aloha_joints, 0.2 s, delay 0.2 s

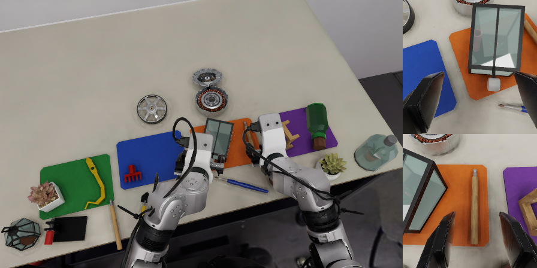R joints -24 -18 0 -14 42 67 -29, 368 -150 53, 79 1 -62, 1 -100 -1, 50. L joints -38 9 -20 -9 -59 69 46, 353 -3 77, 71 -27 -64, -35 -94 1, 74. Camera 68 60 712, 47 -10 -88, -20 -98 0
[-0.660, 0.161, -0.346, -0.165, -1.036, 1.212, 0.802, 0.89, -0.416, -0.309, 0.001, -0.246, 0.740, 1.177, -0.498, 0.60]

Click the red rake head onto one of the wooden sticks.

[-0.501, 0.251, -0.177, -0.385, -1.155, 1.295, 0.910, 0.81, -0.433, -0.283, 0.012, -0.208, 0.731, 1.190, -0.525, 0.60]
